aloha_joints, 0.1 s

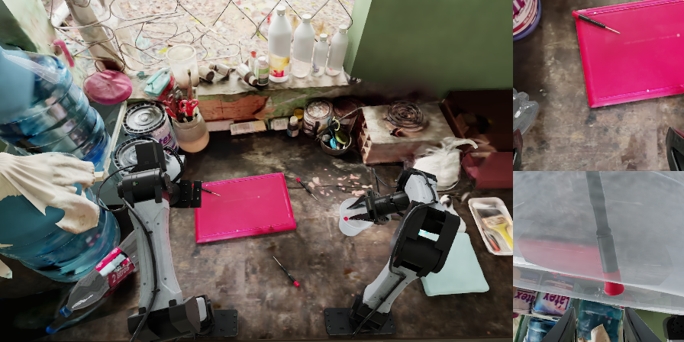R joints -26 107 76 -78 -45 50, 299 -245 127, 10 73 -67, -98 -3 -18, 31. L joints 13 77 96 -84 6 12, 273 271 310, 43 -1 -90, -2 -100 0, 98. Camera -115 49 984, 57 2 -82, -1 -100 -3
[0.219, 1.347, 1.668, -1.461, 0.103, 0.212, 1.00, -0.457, 1.868, 1.328, -1.361, -0.780, 0.869, 0.31]

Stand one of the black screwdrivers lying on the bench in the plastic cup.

[0.219, 1.347, 1.668, -1.461, 0.103, 0.212, 1.00, -0.474, 1.687, 1.330, -1.431, -0.822, 0.812, 0.32]
